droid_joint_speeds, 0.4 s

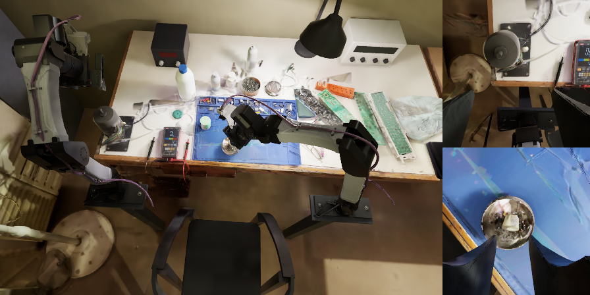R joints 63 110 81 -22 5 6, 224 -9 78, 35 51 -78, 82 -57 0, 37. L joints 11 85 111 -88 5 9, 271 477 306, 48 2 -88, 2 -100 -1, 87. Camera -238 25 984, 42 2 -91, 6 -100 1

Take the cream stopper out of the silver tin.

[0.00, 0.00, 0.00, 0.01, 0.00, 0.00, 0.58, 0.00, 0.00, 0.00, 0.00, 0.00, 0.00, 0.00]
